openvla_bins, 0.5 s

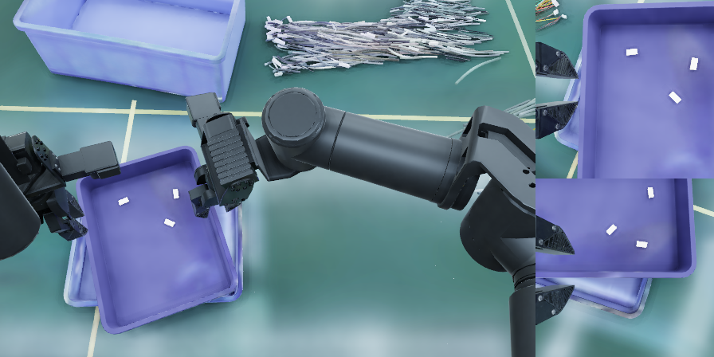R -91 50 744, -20 35 91, 92 -24 30, 37. L -341 79 723, -4 42 91, 37 85 -37, 29. Camera 872, 4 -42 -91

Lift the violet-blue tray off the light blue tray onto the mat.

116 131 169 128 128 128 86 128 128 128 128 128 128 66
